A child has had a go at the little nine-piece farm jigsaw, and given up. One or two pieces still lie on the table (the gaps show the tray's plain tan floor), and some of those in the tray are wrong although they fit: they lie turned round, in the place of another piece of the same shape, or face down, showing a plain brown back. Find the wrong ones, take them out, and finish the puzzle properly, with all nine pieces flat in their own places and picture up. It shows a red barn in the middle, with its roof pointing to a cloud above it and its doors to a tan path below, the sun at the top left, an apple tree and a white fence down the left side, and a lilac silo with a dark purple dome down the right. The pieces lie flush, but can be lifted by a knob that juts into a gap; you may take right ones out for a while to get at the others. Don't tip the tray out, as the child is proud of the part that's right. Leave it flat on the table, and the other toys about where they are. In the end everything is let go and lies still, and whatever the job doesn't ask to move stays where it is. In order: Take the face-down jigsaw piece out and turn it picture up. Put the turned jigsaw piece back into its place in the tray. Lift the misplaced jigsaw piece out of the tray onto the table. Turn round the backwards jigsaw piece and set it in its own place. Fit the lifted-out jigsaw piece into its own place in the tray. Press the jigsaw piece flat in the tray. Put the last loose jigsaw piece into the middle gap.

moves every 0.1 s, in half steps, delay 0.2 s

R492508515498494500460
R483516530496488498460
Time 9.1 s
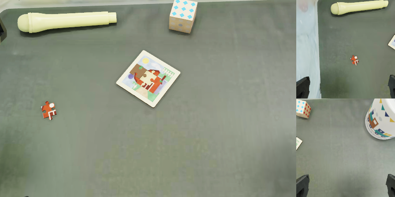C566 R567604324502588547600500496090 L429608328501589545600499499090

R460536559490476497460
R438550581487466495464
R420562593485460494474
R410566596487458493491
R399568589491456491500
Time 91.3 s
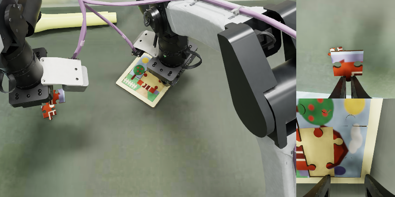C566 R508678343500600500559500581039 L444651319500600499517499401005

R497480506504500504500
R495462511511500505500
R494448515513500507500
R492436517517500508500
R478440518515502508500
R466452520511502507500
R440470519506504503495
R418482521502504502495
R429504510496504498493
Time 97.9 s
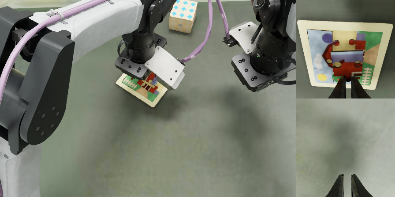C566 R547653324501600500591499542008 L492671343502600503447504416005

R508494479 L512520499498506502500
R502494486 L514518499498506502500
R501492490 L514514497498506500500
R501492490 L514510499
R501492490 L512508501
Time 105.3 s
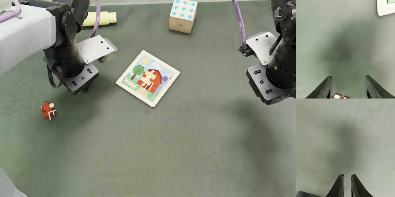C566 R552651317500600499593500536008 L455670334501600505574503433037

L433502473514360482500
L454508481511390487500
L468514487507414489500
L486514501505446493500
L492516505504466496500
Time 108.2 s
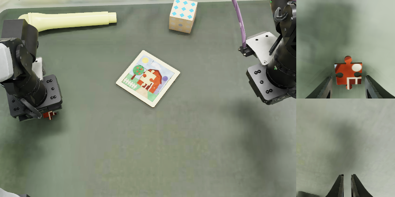C566 R552651317500600499593500536008 L438678322501600503595499530037

L502504498
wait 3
L500502500498500500495
L500500500500500500495
L500500502500500500493
L500500502500500500493
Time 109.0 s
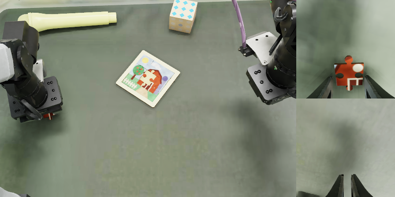C566 R552651317500600499593500536008 L438679322501600502595499531034

L500500502500500500493
L500500502502500500493
L500500502502500498495
L502500502500500498495
L501480510510500499506
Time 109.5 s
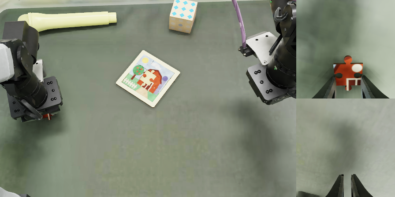C566 R552651317500600499593500536008 L438679321501600502595499531028

L500462520518500500500
L501448526524500499500
L499438528528500501500
L514450533520510502500
L528466537510518503500
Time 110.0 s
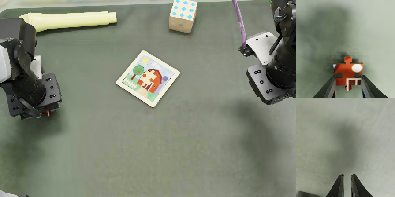C566 R552651317500600499593500536008 L438676324502600508595496531028

L564472555504538504500
L594474570501556506500
L624478569499568506500
L637482562497572508500
L650486544497574508500
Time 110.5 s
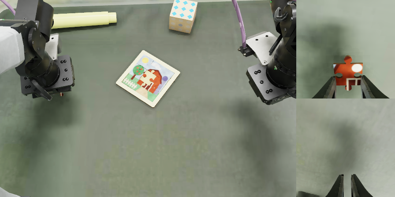C566 R552651317500600499593500536008 L449670334504599514599495512028

L654490532495576511500
L646498512495572511500
L637504499495566513500
L597514488493552513500
L567518483491538513500
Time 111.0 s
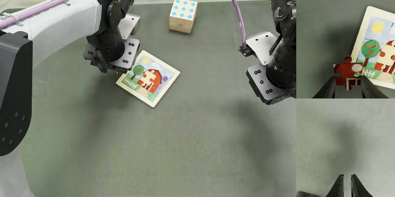C566 R552651317500600499593500536008 L482670345507599510593497464028

L529520485491524511500
L505518487493514511500
L497514490495508509500
L497510492497506508500
L497506494497506506500
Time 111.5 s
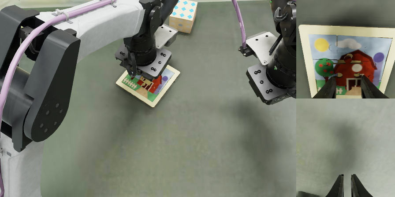C566 R552651317500600499593500536008 L494675342505600504585498447028

L499504494499506506500
L500498496501506506500
L500496498500504504500
L500496498500504504500
L500496498500504504500
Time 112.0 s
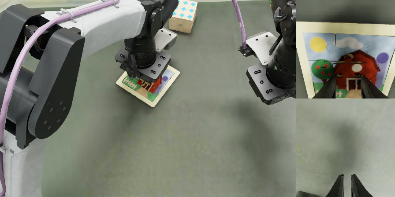C566 R552651317500600499593500536008 L493677342503600501584498446028

L500496498501504506500
L502496498500504504500
hold
hold
hold
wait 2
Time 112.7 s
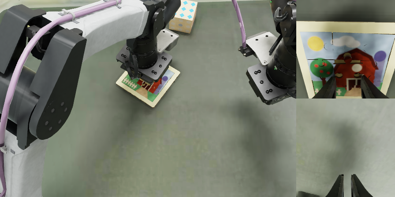C566 R552651317500600499593500536008 L493676341502600501583499445028

hold
hold
L500502498
L500504498498502500500
L500506498
L500506498
L502506498
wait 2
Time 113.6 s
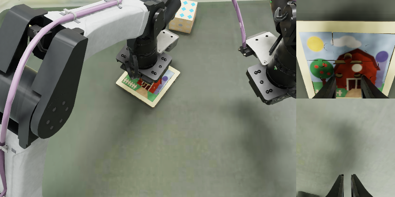C566 R552651317500600499593500536008 L493677341501600501583499444027

hold
hold
hold
L502500500
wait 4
L500500500500500500514
L500500500500500500510
L500500500500500500505
hold
hold
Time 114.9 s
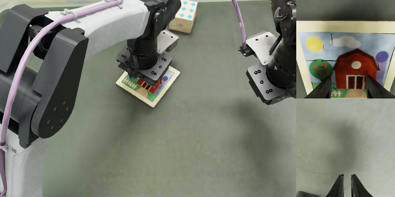C566 R552651317500600499593500536008 L493677341501600501583499444038

hold
L502482504504500498500
L505464510509500493500
L507450511513500493500
L510436515515500490500
L487430511515494490500
L463430508511490493500
L415426491506480497500
L371428478498470502500
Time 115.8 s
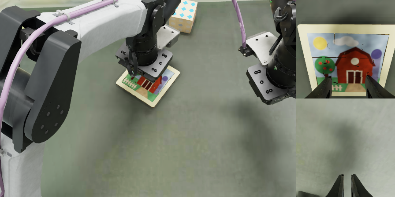C566 R552651317500600499593500536008 L494672342504600505583500444038

L342428457494462503500
L339428441494460503500
L349434422492460503500
L357442409490460503500
L377454405490464503500
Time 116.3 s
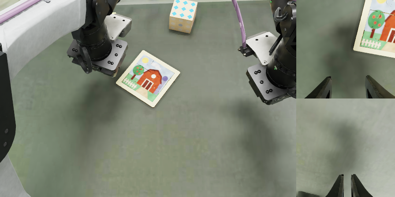C566 R552651317500600499593500536008 L469660338502600505593500463038

L393464401490466503500
L425474418492474503500
L447482433494480503500
L471490457496488502500
L481496472496492502500
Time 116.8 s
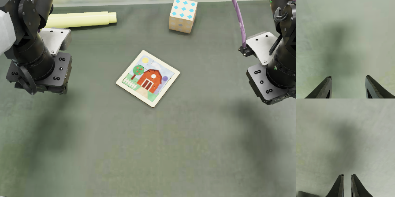C566 R552651317500600499593500536008 L448652323501600501599500485038

L488496481
L488496485
L488496485
L488496485
L491494487
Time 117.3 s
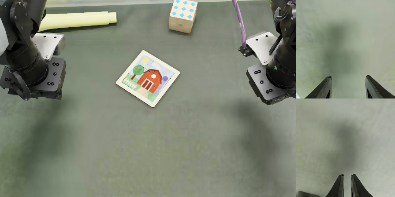C566 R552651317500600499593500536008 L446652320500600500599500487038

L495494492
L498498496
hold
hold
hold
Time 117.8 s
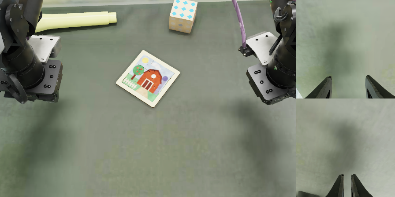C566 R552651317500600499593500536008 L445651319500600500599500488038

hold
R500500500500500500532
R500500500500500500532
R500500500500500500517
hold
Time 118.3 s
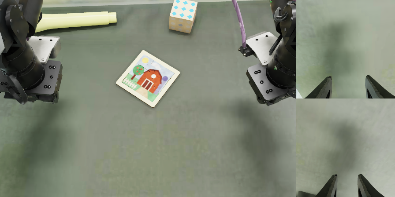C566 R552651317500600499593500536031 L445651318500600499599500489038

hold
hold
hold
hold
hold
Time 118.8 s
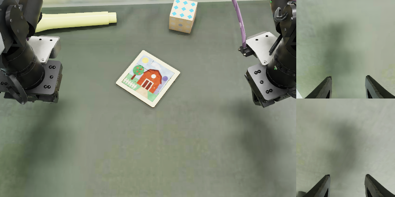C566 R552651317500600499593500536040 L445651318500600499599500489038

hold
hold
hold
hold
hold
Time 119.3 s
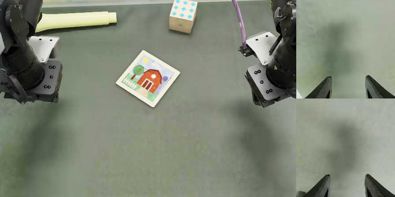C566 R552651317500600499593500536040 L445651318500600499599500489038

hold
hold
hold
hold
hold
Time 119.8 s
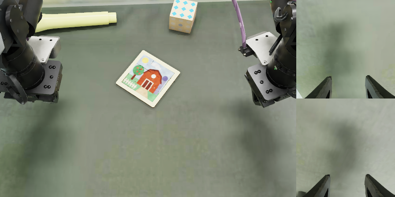C566 R552651317500600499593500536040 L445651318500600499599500489038

done
